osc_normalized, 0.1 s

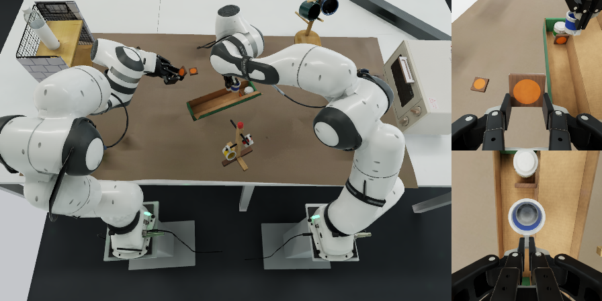R 507 19 143, -4 -1 -100, -89 -45 3, 7. L 534 220 173, 30 -64 -71, -91 -42 0, 39. Camera -203 21 1079, 40 0 -92, 1 -100 0

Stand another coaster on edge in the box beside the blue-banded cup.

[0.001, -0.001, -0.060, -0.015, -0.006, -0.002, 0.99, 0.000, 0.000, 0.000, 0.000, 0.000, 0.000, 1.00]
